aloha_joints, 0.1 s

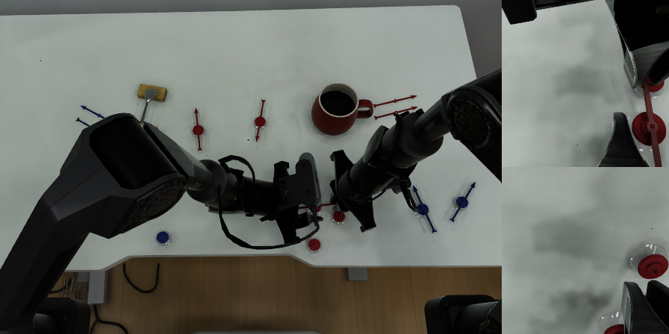R joints 22 129 -42 50 13 48, 228 -157 45, -5 17 -98, -95 -30 0, 9. L joints -51 144 -63 42 -31 -12, 221 -108 52, 7 -72 -69, -100 -9 0, 42. Camera -1 5 855, 35 0 -94, -2 -100 -1
[-0.890, 2.508, -1.096, 0.740, -0.545, -0.210, 0.42, 0.393, 2.247, -0.728, 0.864, 0.220, 0.841, 0.09]

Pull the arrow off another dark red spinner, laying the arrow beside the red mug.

[-0.901, 2.535, -1.130, 0.727, -0.520, -0.215, 0.42, 0.393, 2.247, -0.728, 0.864, 0.220, 0.841, 0.00]
